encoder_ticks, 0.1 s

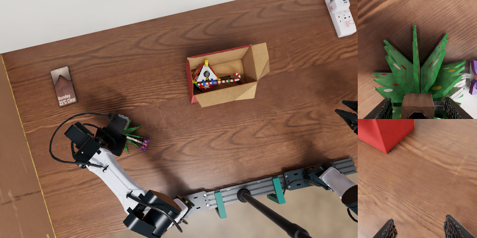R joints -55 73 58 -75 -56 -90, 226 -332 228, 68 45 -58, 56 -83 1, 37. L joints 35 103 80 -61 19 73, 314 421 119, 27 -21 -94, -59 -80 0, 38. Camera 209 220 1043, 12 -3 -99, -23 -97 0
1423,2882,2710,1190,1409,1024,37,2449,3224,2959,1352,2266,2873,38

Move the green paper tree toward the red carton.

1423,2882,2710,1190,1409,1024,37,2448,3221,2960,1350,2267,2872,0
